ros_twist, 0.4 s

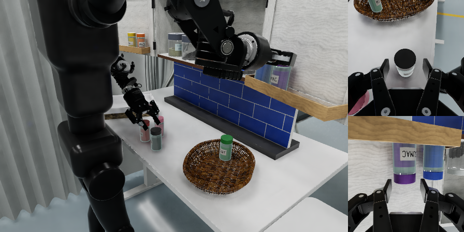R 346 -475 406, 97 10 -22, -10 100 1, 53. L 208 -74 99, 16 -72 -67, -98 -21 -1, 64. Camera -215 -819 519, 53 75 -41, 82 -58 0

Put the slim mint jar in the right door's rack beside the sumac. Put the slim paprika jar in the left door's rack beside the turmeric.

right_twist: {linear: {x: -0.094, y: 0.087, z: -0.169}, angular: {x: 0.00, y: 0.36, z: 0.16}}
right_gripper: {position: 0.054}
left_twist: {linear: {x: -0.016, y: 0.111, z: 0.045}, angular: {x: -0.89, y: -0.35, z: 0.48}}
left_gripper: {position: 0.064}
